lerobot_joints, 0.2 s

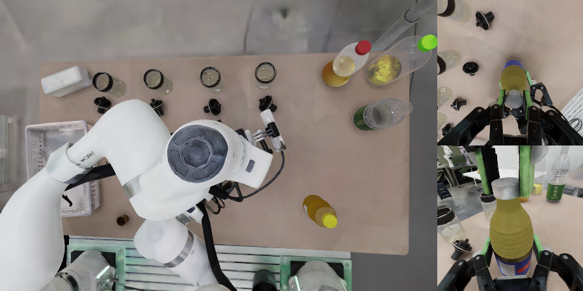R joints 48 16 12 -128 -75 90 148, 442 -143 105, 72 -66 -22, -67 -74 0, 65. L joints -27 33 -36 -70 19 100 9, 444 -149 201, 0 -3 -100, -92 -40 1, 29. Camera 449 -206 852, 1 14 -99, 0 -99 -14
{"right_j1.pos": 48.3, "right_j2.pos": 16.4, "right_j3.pos": 11.8, "right_j4.pos": -128.4, "right_j5.pos": -74.6, "right_j6.pos": 90.4, "right_j7.pos": 147.9, "right_grip.pos": 79, "left_j1.pos": -26.8, "left_j2.pos": 32.7, "left_j3.pos": -35.7, "left_j4.pos": -70.1, "left_j5.pos": 18.7, "left_j6.pos": 99.7, "left_j7.pos": 9.1, "left_grip.pos": 36}

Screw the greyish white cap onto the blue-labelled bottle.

{"right_j1.pos": 48.2, "right_j2.pos": 16.4, "right_j3.pos": 11.8, "right_j4.pos": -128.6, "right_j5.pos": -74.5, "right_j6.pos": 90.6, "right_j7.pos": 148.1, "right_grip.pos": 30, "left_j1.pos": -26.7, "left_j2.pos": 32.3, "left_j3.pos": -35.8, "left_j4.pos": -70.3, "left_j5.pos": 18.6, "left_j6.pos": 99.8, "left_j7.pos": 9.1, "left_grip.pos": 0}
